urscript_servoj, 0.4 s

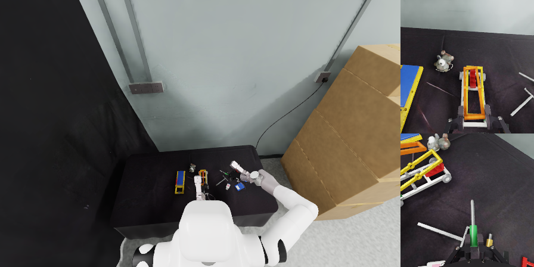R joints 63 58 -95 -78 60 2 22, 515 -221 52, 50 59 -64, 79 -62 5, 11. L joints 4 0 40 -111 -26 35 48, 429 -3 113, 85 -9 -52, -1 -99 15, 33. Camera -58 14 1181, 67 -3 -74, -7 -100 -3
servoj([1.1016, 1.0158, -1.6572, -1.3636, 1.0471, 0.0378, 0.3845]) # right
rq_move(215) # right
servoj([0.0747, 0.0082, 0.7018, -1.9393, -0.4511, 0.6077, 0.8441]) # left
rq_move(136) # left

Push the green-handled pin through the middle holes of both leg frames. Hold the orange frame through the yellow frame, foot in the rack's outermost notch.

servoj([1.1383, 0.8951, -1.6868, -1.1838, 0.9128, -0.1247, 0.6267]) # right
rq_move(255) # right
servoj([0.0035, 0.0073, 0.7488, -1.8803, -0.5433, 0.5706, 0.9225]) # left
rq_move(183) # left
